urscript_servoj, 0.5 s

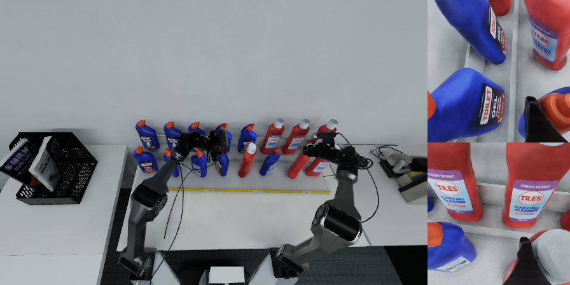R joints -33 95 -84 38 49 -58, 430 -457 270, 74 6 -67, 10 -99 2, 39. L joints -27 119 -116 -32 55 76, 441 -46 244, 33 -63 -70, -93 -8 -37, 31. Camera -71 30 947, 62 -4 -79, -2 -100 3
servoj([-0.5718, 1.6643, -1.4617, 0.6672, 0.8488, -1.0039]) # right
rq_move(157) # right
servoj([-0.4769, 2.0817, -2.0238, -0.5542, 0.9631, 1.3199]) # left
rq_move(177) # left

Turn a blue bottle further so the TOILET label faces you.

servoj([-0.2211, 1.6025, -1.3908, -0.4743, 0.6371, 0.5456]) # right
rq_move(255) # right
servoj([-0.7249, 2.0123, -1.9095, 0.2963, 0.7781, 0.1175]) # left
rq_move(255) # left
